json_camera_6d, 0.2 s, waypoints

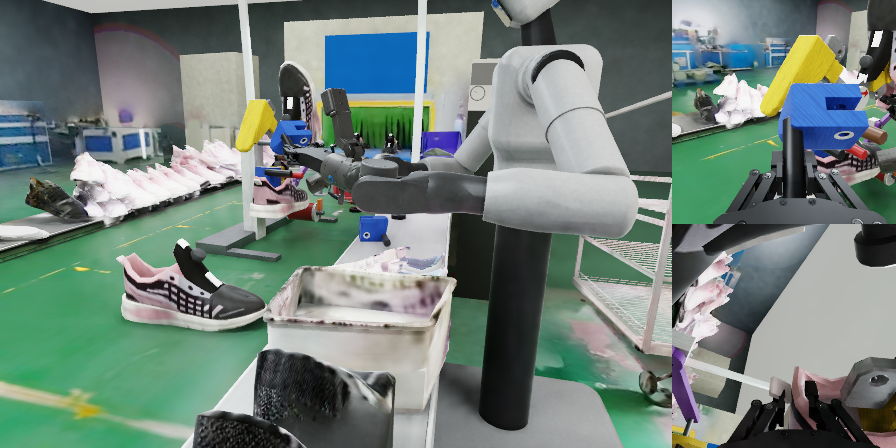R -104 -211 1314, -83 -27 49, -18 -70 -69, 16. L -91 -153 903, -60 -35 72, 79 -14 60, 17. Camera 328, 1 -97 -25
{"right": {"position": [-0.104, -0.211, 1.314], "rotation": [-0.525, 0.661, -0.536, -0.177, -0.701, -0.691], "gripper": 0.016}, "left": {"position": [-0.091, -0.153, 0.903], "rotation": [0.105, -0.926, -0.363, 0.790, -0.144, 0.596], "gripper": 0.017}}

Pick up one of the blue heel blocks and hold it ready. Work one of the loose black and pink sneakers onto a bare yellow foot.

{"right": {"position": [-0.101, -0.192, 1.313], "rotation": [-0.490, 0.652, -0.578, -0.164, -0.720, -0.674], "gripper": 0.017}, "left": {"position": [-0.091, -0.153, 0.903], "rotation": [0.106, -0.925, -0.364, 0.790, -0.144, 0.597], "gripper": 0.000}}
